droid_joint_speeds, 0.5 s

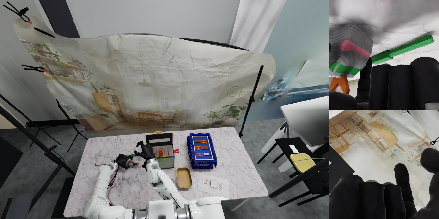R joints -83 -98 44 -111 -61 39 2, 441 156 393, 30 95 -10, -95 30 1, 28, tips -17 -137 197, -5 -169 191, -30 -137 94, -13 -136 82, 2 -128 80. L joints 65 -54 -61 -47 72 -40 20, 514 286 28, -12 -44 -89, 96 -26 0, 56, tips -49 132 192, -38 195 188, -29 139 86, -18 136 76, 1 131 70. Camera -122 -17 1337, 70 -4 -71, -8 -100 -2

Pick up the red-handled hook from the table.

[0.00, 0.00, 0.00, 0.00, 0.00, 0.00, 0.00, 0.65, 0.000, 0.000, 0.000, 0.000, 0.000, 0.000, 0.000, 0.000, 0.000, 0.000, 0.000, 0.000, 0.000, 0.000, 0.000, 0.07, 0.16, -0.13, -0.32, -0.24, -0.06, -0.31, 0.37, 0.000, 0.000, 0.000, 0.000, 0.000, 0.000, 0.000, 0.000, 0.000, 0.000, 0.000, 0.000, 0.000, 0.000, 0.000]
